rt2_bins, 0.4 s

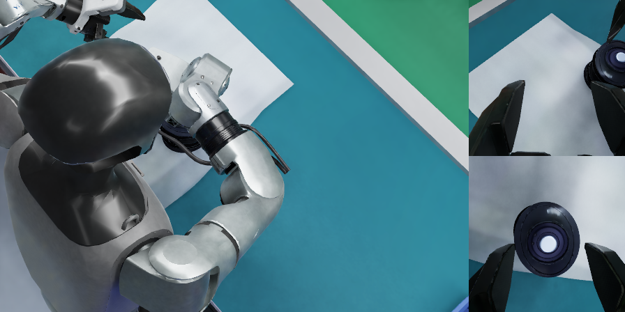R 205 124 119, -9 33 -94, 94 34 3, 54. L 216 248 159, 59 -53 -61, -67 -74 0, 54. Camera -51 -319 1230, 22 27 -94, 78 -63 0

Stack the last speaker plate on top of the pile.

0 128 120 135 135 130 126 84 128 128 128 128 128 128 84
